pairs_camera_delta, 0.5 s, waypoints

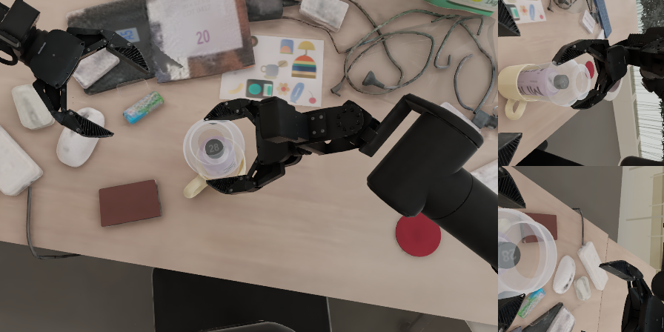R -71 -27 640, -87 13 48, -6 -99 16, 95. L -168 -88 614, 79 47 39, -45 88 -15, 108. Camera 807, 0 -17 -99

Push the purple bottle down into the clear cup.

R: position x=+1 y=+1 z=+3 rotation rx=+0.0 ry=-0.2 rz=-0.1 grip=-16 | L: position x=+0 y=+0 z=+0 grip=-1
